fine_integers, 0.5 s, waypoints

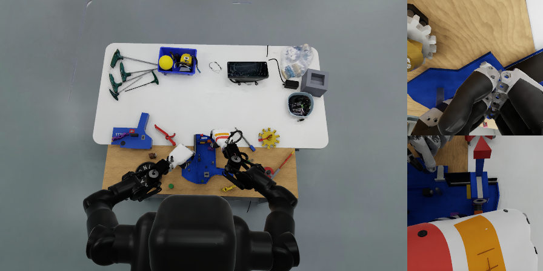R 439 -49 48, 0 63 -78, 100 1 1, 21, tips -40 129 184, -44 173 202, -46 125 145, -65 132 133, -87 137 128. L 342 39 24, -12 -51 -85, 86 -48 17, 8, tips 36 115 196, 39 159 207, 41 119 149, 61 124 139, 84 127 136. Camera 79 -25 1306, 29 1 -96, 4 -100 0
43900,-4905,4780,-18141,-18480,-6555,2080,-4031,12902,18363,-4381,17290,20227,-4646,12545,14473,-6497,13155,13273,-8726,13668,12822,34155,3881,2447,23532,13033,-5118,758,3644,11482,19561,3881,15924,20674,4113,11895,14896,6132,12396,13917,8429,12678,13631

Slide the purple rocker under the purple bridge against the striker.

41138,-14912,9875,-17340,-20791,-5242,2752,-4027,12950,18342,-4388,17234,20222,-4646,12545,14474,-6497,13155,13273,-8727,13669,12824,36225,12120,9101,21577,15062,-5083,3000,3609,10838,19630,3876,16722,20795,4111,11896,14892,6132,12396,13917,8429,12678,13631
